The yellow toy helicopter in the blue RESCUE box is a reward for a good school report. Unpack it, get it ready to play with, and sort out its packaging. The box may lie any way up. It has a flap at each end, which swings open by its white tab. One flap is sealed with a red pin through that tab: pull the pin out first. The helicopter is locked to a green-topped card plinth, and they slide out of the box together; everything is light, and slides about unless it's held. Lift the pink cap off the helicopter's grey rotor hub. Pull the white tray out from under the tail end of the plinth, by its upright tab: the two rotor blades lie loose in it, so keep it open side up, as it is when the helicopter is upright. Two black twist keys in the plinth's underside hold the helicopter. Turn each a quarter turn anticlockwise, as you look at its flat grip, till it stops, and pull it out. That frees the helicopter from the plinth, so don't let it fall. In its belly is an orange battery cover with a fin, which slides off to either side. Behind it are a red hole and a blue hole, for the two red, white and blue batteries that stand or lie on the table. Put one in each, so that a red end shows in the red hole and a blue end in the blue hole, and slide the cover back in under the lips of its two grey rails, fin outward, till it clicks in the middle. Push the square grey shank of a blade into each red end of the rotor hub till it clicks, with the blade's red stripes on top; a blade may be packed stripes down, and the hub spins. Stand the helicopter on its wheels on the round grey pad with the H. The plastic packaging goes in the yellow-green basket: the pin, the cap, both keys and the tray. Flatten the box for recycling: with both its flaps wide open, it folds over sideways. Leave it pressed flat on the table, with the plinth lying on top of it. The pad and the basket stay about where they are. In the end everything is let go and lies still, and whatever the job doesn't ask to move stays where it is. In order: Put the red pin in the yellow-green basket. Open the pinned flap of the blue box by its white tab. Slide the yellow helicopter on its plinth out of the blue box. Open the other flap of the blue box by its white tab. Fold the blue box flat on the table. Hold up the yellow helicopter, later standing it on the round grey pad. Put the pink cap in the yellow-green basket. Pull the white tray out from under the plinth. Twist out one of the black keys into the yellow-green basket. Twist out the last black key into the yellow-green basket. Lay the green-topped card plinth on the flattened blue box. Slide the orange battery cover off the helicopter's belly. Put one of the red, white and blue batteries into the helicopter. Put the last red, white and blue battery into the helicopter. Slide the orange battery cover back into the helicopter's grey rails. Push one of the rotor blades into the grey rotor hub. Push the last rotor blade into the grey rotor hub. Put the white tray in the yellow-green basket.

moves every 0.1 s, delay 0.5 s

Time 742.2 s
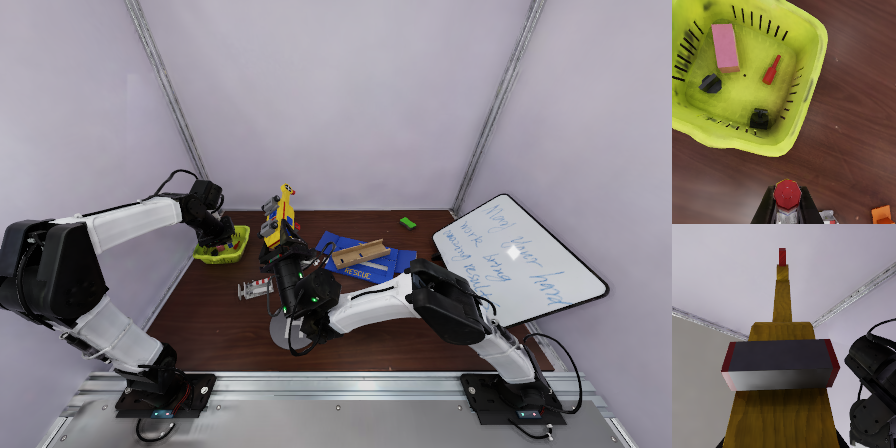C539 R463582356468457584420561501044 L404627389499589545588479543014

L506513452473491491490
L505518456472491490490
L503523460471492489490
L500525462470492488490
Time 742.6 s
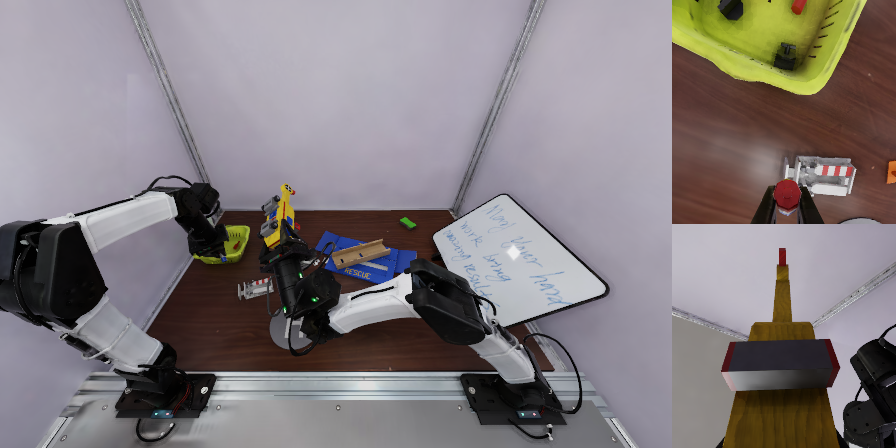C539 R463582356468457584420561501044 L404628375503598522586487549014

L497526465470493487490
L496525468470495485490
L497525473474497486490
L498525475477498486490
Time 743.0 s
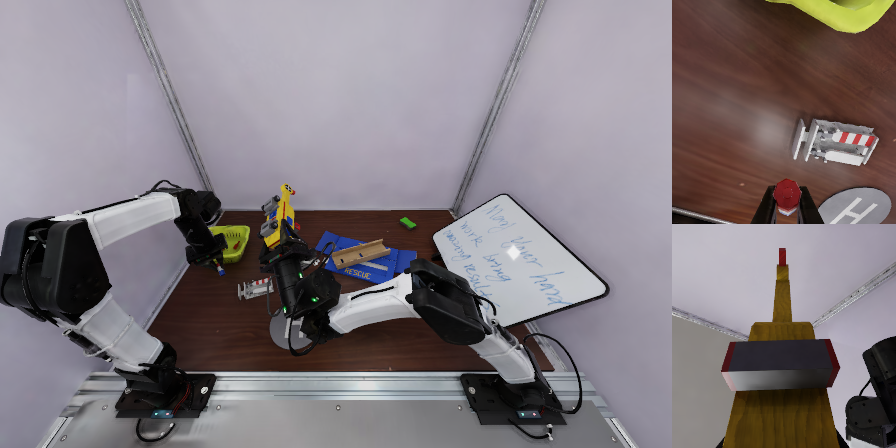C539 R463582356468457584420561501044 L406631365507600504583492555014

L502523480484500489490
L504520482488500491490
L505517485492500493490
L504514489495500494490
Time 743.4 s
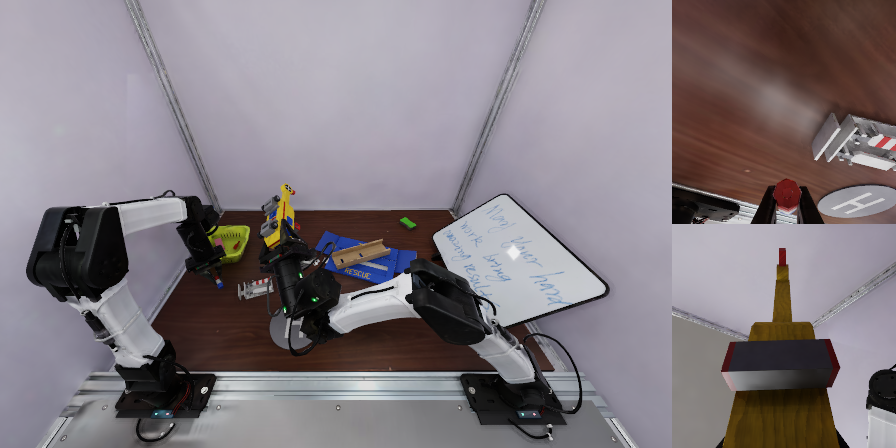C539 R463582356468457584420561501044 L404640360516597482577499563014

L504512491496500494490
L504510491496500495490
L504509491496499495490
L504505491496499495490
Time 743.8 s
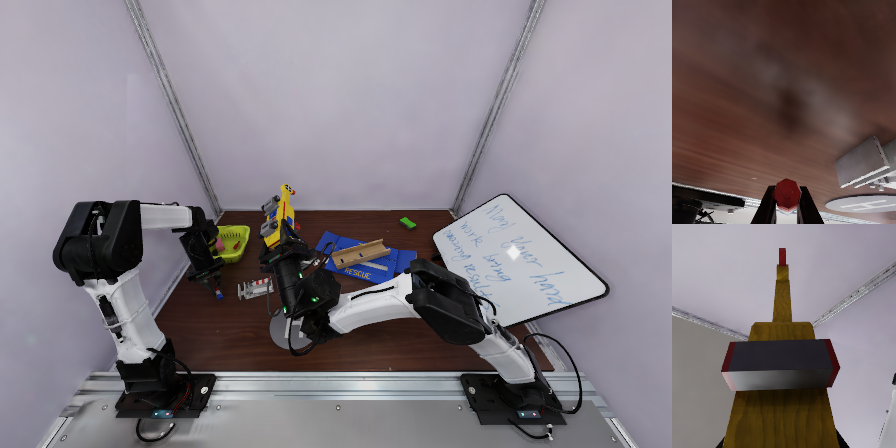C539 R463582356468457584420561501044 L402649356523591467576504565014

L504504490495499495490
L503504490495499495490
L503506489495499495490
L503504489495499495490
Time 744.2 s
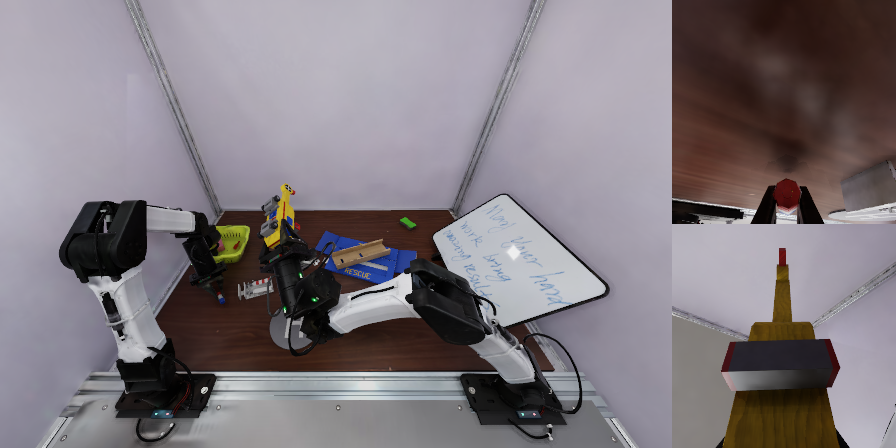C539 R463582356468457584420561501044 L403654356524591466577504564014

L503502489495499496490
L503502489495500496490
L503502489495500496490
L502502489495499496490
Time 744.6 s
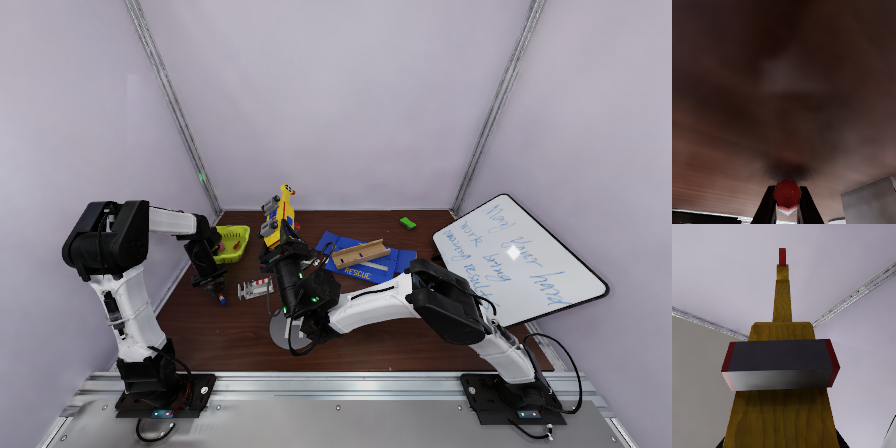C539 R463582356468457584420561501044 L403657356524591467577503564014

L502502489495499496490
L502502490495500497490
L501502491496500498490
L500501493496501499490
L499501494497501501490
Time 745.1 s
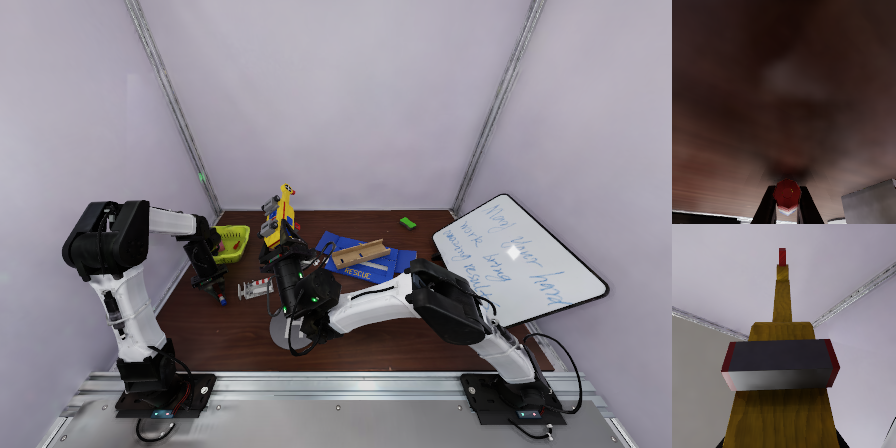C539 R463582356468457584420561501044 L403657356525591467576503564014

L498501496
L498501497
L498501497
L498501497
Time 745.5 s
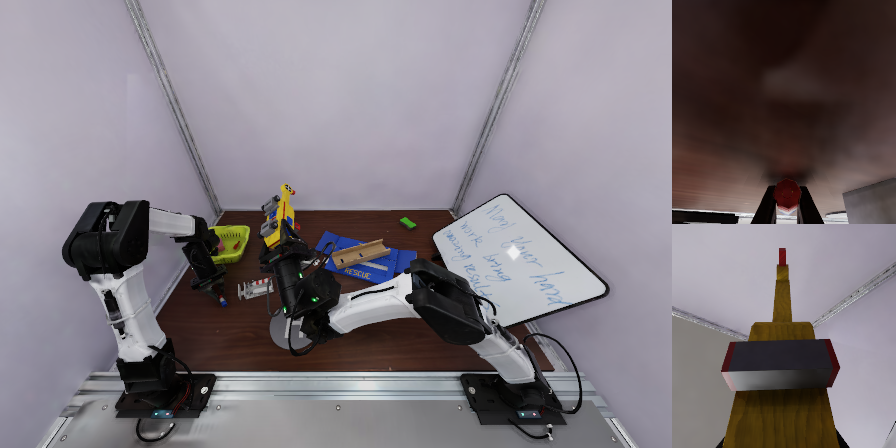C539 R463582356468457584420561501044 L404657355529589465575501566014

L498501497
L498501497
L498501497
L499501497
L499501497
L499501497
L498501497498501501517
L498501497498501501517
L498501497498501501515
L499499499
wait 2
